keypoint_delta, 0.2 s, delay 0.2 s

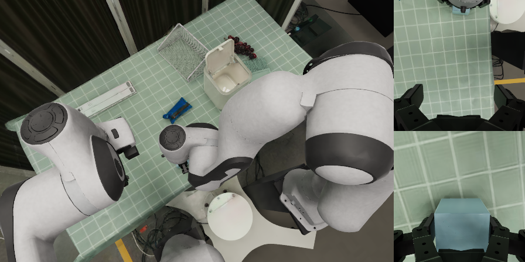R -65 936 150, 0 100 -1, 38 -1 -92, 54. L -213 660 92, 2 100 -4, 46 -4 -89, 85. Camera 964, 0 96 27, 100 0 0

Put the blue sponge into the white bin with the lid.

R499501499519499451478500550
